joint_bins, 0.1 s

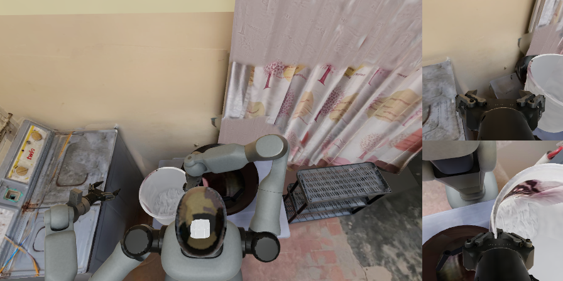R joints -127 -84 91 109 36 -2 -54, 267 77 357, -16 12 -98, 20 98 9, 5. L joints 143 -53 -113 -121 -52 35 52, 294 467 447, 74 -30 -60, -36 -93 1, 102. Camera -176 -17 1560, 56 0 -83, 2 -100 2

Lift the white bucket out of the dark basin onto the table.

117 125 131 125 118 126 127 0 128 128 128 128 128 128 128 255
